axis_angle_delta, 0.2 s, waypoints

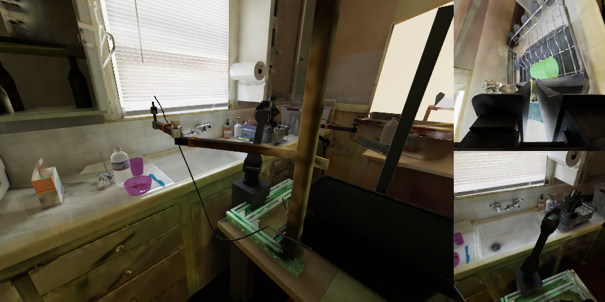R 323 -526 385, 57 -56 -59, -72 -1 -69, 6. Camera -508 616 643, 70 -62 -35, -66 -75 1

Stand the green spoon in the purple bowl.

position: -1.9 0.2 3.3; rotation: -0.41 0.89 0.21 2.1; gripper: 0.1
